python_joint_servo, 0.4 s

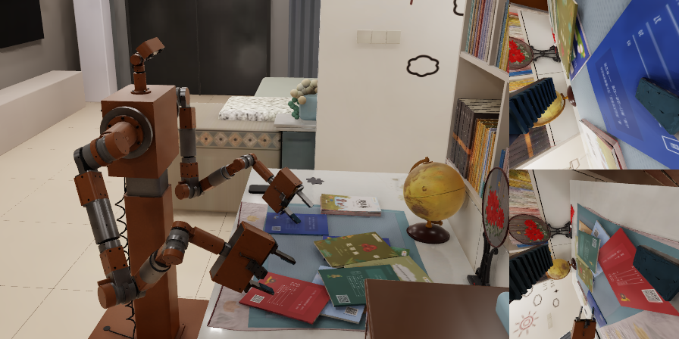R joints 116 -62 -52 -99 53 97 52, 516 -539 161, 79 29 -54, -51 -18 -84, 88. L joints -94 -104 126 -113 10 67 90, 556 77 57, 72 -44 -53, -45 28 -85, 88. Torso joints 65. Base. Head 0 52. Camera 600 -1718 877, -12 93 -34, 99 12 0
right.servo_j([2.025, -1.087, -0.908, -1.720, 0.930, 1.687, 0.902])
right.gripper.move(0.088)
left.servo_j([-1.646, -1.806, 2.204, -1.979, 0.182, 1.166, 1.564])
left.gripper.move(0.088)
torso.move(0.065)
base.move(0.000, 0.000, 0.000)
head.move(0.000, 0.908)

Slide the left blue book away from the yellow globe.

left.servo_j([-1.591, -1.803, 2.235, -2.048, 0.217, 1.190, 1.566])
head.move(0.000, 0.905)
